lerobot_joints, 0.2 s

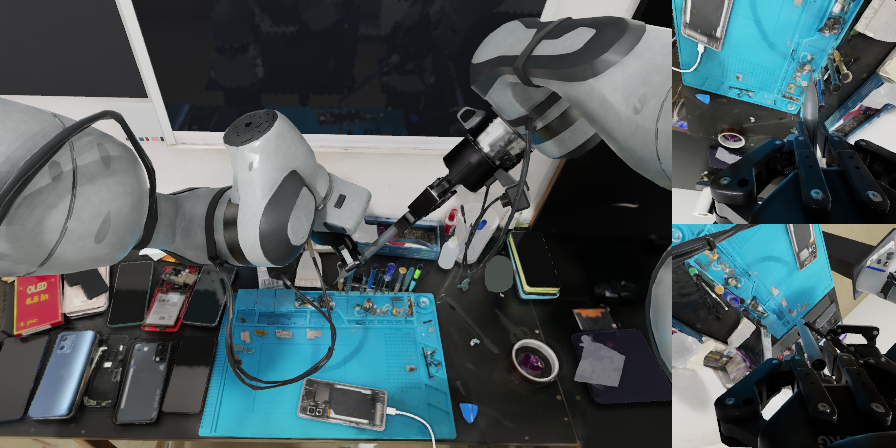R joints -9 -7 8 -130 40 102 -68, 432 -161 289, -22 64 -74, -70 42 57, 27. L joints -26 -4 -16 -140 -33 155 57, 409 -84 221, 15 -41 -90, 94 33 1, 15. Camera -51 -39 827, 66 -1 -75, 1 -100 2
{"right_j1.pos": -9.2, "right_j2.pos": -7.3, "right_j3.pos": 7.5, "right_j4.pos": -130.2, "right_j5.pos": 40.4, "right_j6.pos": 101.6, "right_j7.pos": -68.0, "right_grip.pos": 31, "left_j1.pos": -25.7, "left_j2.pos": -4.1, "left_j3.pos": -16.5, "left_j4.pos": -139.7, "left_j5.pos": -32.5, "left_j6.pos": 155.1, "left_j7.pos": 57.2, "left_grip.pos": 17}

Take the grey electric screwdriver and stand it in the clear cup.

{"right_j1.pos": -9.1, "right_j2.pos": -7.2, "right_j3.pos": 7.6, "right_j4.pos": -129.9, "right_j5.pos": 40.5, "right_j6.pos": 101.6, "right_j7.pos": -68.0, "right_grip.pos": 0, "left_j1.pos": -25.7, "left_j2.pos": -4.1, "left_j3.pos": -16.5, "left_j4.pos": -139.7, "left_j5.pos": -32.5, "left_j6.pos": 155.1, "left_j7.pos": 57.2, "left_grip.pos": 0}
